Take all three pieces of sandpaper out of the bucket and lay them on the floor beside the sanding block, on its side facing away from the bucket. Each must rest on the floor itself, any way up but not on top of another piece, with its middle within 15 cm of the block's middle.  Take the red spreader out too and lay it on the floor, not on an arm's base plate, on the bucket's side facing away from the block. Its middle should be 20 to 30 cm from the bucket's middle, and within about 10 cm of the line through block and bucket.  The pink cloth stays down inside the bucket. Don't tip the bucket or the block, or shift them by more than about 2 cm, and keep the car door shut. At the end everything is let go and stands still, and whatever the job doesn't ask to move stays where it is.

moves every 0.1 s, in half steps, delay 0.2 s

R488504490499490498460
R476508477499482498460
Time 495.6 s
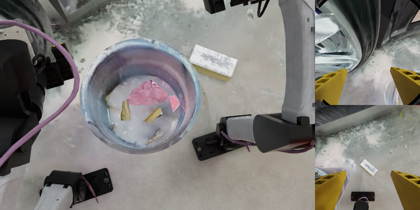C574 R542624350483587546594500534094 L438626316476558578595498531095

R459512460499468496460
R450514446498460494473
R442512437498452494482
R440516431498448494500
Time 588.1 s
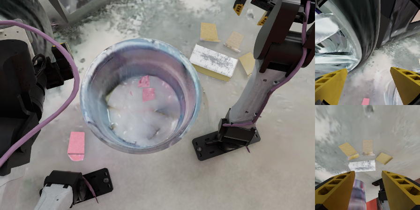C574 R567665362489598486587503451056 L438626316476558578595498531095

R495494474488500502500
R493498475486500503500
R495498474488500502500
R495498474488500502500
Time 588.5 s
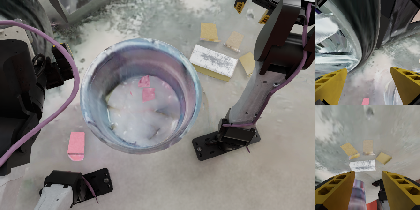C574 R567664362489599488587503451056 L438626316476558578595498531095

R495498474488500502500
R495498474488500502500
R495498474488500502500
R495498474488500502500
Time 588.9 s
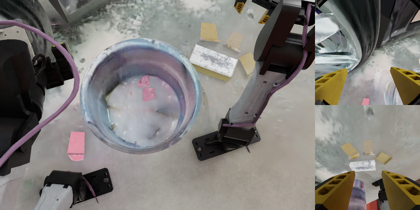C574 R567664362489599488587503451056 L438626316476558578595498531095

R495498474488500502500
R495498474488500502500
R495498476488500502500
R495498476488500502500
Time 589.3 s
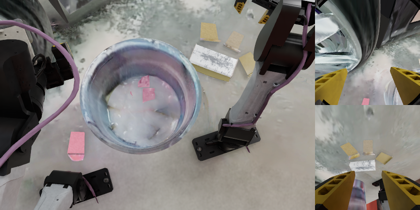C574 R567664362489599488587503451056 L438626316476558578595498531095

R495498476488500502500
R495498476488500502500
R495498476488500502500
R495498476488500502500
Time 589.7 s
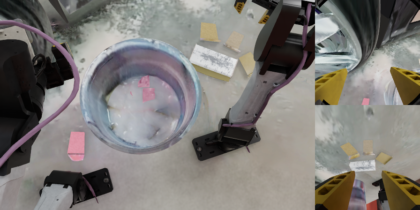C574 R567664362489599488587503451056 L438626316476558578595498531095

R495498476488500502500
R495498476488500502500
R495498476488500502500
R495498476488500502500
R495498476488500502500
R495498476488500502500
R495498476488500502500
R495498476488500502500
R495498476488500502500
R495498476488500502500
done
